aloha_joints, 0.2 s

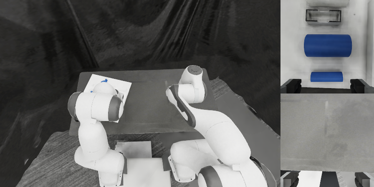R joints 1 -39 0 -158 1 120 46, 334 -243 316, 2 1 -100, -1 -100 -1, 78. L joints -17 18 5 -155 -13 172 -27, 388 187 39, 0 0 -100, 95 -30 0, 67. Camera -95 38 1197, 47 -3 -88, -7 -100 -1
[-0.296, 0.307, 0.092, -2.702, -0.221, 3.002, -0.475, 0.86, 0.013, -0.674, 0.003, -2.751, 0.017, 2.093, 0.802, 1.00]

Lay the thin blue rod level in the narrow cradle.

[-0.272, 0.335, 0.074, -2.688, -0.233, 3.012, -0.459, 0.87, 0.013, -0.674, 0.003, -2.751, 0.017, 2.093, 0.802, 1.00]
